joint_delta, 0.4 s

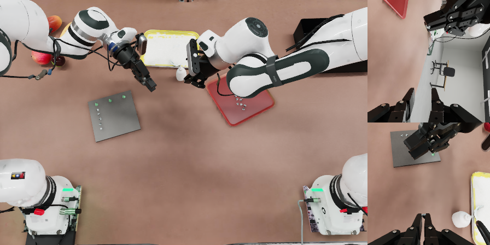R joints -10 29 59 -125 -10 165 -47, 400 11 187, 4 54 -84, 99 10 11, 8. L joints 4 37 -26 -107 -46 91 45, 367 145 198, -74 -64 -24, -12 -22 97, 29. Camera -93 15 1045, 35 1 -94, 0 -100 -1

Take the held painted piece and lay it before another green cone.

R480621552529527576497492 L507632466600429469525501
